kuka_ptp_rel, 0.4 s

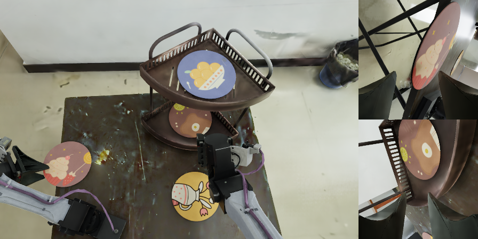R joints 35 81 43 -3 16 93, 330 -10 128, 75 20 -63, -55 -32 -77, 30. L joints 91 130 75 -75 41 53, 84 454 10, 66 -48 -58, 47 -34 82, 59. Camera 8 -2 895, 43 9 -90, 33 -94 6

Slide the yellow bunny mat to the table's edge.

R: GRIP(30.0)
L: PTP_REL {A1 -0.05, A2 0.73, A3 -0.14, A4 0.88, A5 0.03, A6 -0.04}
L: GRIP(59.4)
